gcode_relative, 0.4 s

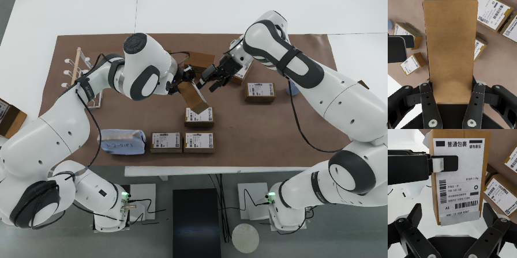R 338 -22 335, -37 68 -64, 30 -56 -77, 88. L 368 47 308, 18 -34 -92, -43 82 -39, 55. Camera -140 10 1135, 37 1 -93, -1 -100 -1

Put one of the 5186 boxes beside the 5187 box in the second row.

T1 G91 G1 X2.3 Y0.7 Z-0.1 A0.0 B0.1 C0.2 S88.4
T2 G91 G1 X1.2 Y-1.3 Z0.0 A0.0 B0.0 C0.0 S14.9
